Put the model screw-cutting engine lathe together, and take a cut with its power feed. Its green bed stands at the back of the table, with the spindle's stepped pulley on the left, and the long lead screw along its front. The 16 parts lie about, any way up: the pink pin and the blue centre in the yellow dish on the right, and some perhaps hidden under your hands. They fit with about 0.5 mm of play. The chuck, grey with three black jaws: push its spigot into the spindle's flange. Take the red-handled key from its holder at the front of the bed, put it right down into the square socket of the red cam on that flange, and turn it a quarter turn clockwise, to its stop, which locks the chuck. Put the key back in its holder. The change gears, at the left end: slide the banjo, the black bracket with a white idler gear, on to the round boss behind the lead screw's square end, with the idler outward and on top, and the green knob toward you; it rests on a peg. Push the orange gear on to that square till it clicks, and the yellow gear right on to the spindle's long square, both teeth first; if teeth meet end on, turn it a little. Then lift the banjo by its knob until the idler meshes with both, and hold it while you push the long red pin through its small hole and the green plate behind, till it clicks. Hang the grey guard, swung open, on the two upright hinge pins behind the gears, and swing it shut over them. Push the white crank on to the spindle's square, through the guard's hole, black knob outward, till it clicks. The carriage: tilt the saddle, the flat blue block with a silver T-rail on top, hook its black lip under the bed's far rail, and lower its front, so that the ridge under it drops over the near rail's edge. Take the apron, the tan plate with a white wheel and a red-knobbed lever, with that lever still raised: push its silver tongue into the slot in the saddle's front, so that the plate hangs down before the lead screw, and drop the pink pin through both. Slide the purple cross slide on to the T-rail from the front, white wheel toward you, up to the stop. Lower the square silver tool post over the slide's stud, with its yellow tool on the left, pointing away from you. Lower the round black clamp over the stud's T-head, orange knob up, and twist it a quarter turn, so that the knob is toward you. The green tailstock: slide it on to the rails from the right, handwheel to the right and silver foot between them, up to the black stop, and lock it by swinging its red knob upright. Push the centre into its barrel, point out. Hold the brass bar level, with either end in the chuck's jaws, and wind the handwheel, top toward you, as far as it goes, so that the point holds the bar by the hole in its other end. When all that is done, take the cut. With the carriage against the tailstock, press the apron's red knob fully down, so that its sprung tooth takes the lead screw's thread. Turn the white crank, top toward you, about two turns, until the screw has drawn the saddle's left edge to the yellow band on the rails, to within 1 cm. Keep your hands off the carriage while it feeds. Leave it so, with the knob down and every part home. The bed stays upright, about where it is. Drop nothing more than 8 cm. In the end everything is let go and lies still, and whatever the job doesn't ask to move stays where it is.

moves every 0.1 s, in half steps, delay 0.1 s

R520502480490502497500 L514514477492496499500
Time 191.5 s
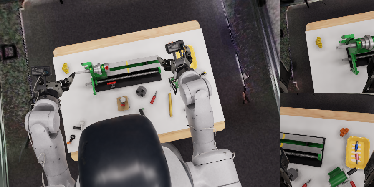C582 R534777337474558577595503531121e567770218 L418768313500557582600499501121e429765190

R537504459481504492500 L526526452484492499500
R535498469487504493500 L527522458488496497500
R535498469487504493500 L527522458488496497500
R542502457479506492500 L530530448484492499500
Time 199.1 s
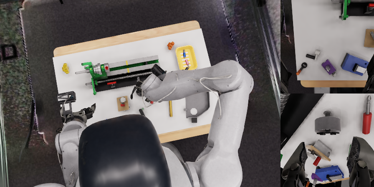C582 R503824300481598511577521440066e572705291 L436787279489583554598499520121e448759170

R504502506
R504500506
R504500504
R504500504
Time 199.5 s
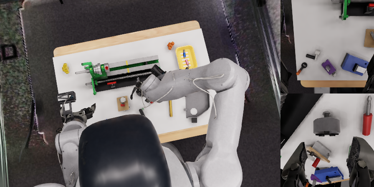C582 R504825300482598511577521440066e568703292 L436787279489583554598499520121e448759170

R502500504
R502500504
R502500504
R502500504
R502500504
R502500504
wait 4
R500506502
R498512502
R498516500
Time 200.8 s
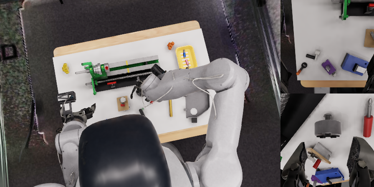C582 R503825301482598511577521440066e567703293 L436787279489583554598499520121e448759170

R498516498e461484507
R498516500e453478506
R500512506
R498514506
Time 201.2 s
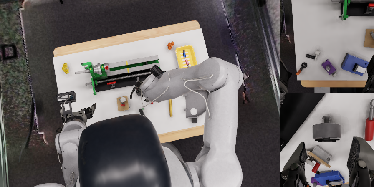C582 R503828301482598511577521440066e562702293 L436787279489583554598499520121e448759170

R498516502
R498516498498500502500e464492501
R498516498e458488503
R502514506
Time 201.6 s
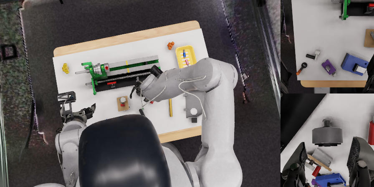C582 R502831301481598510576521439066e558702294 L436787279489583554598499520121e448759170

R498512504
R498514500
R498516498e468498499
R498516498e460496499
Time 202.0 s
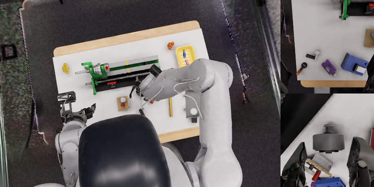C582 R502834302481598510577521439066e554702294 L436787279489583554598499520121e448759170

R500508500
R498508502
R498512502
R498514500e472502498
